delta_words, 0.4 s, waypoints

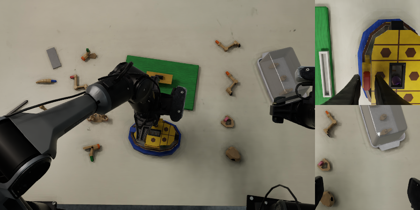R 305 670 222, 2 92 40, 100 0 -6, 99. L -18 781 235, 18 98 -3, -20 0 -98, 17. Camera 865, -1 94 33, 100 1 0

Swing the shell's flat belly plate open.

R right 0 tipaway 0 open 1 L left 2 up 34 ccw 1 tipright 1 open 1
